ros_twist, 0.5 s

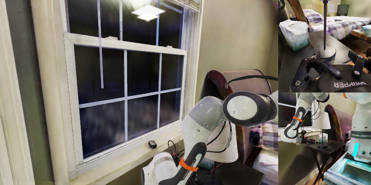R 450 -114 89, -46 -85 -25, -88 47 0, 89. Camera 224 542 680, 74 -65 -20, -66 -75 1

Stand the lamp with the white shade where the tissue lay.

twist: {linear: {x: 0.000, y: 0.000, z: 0.000}, angular: {x: 0.00, y: 0.00, z: 0.00}}
gripper: {position: 0.089}
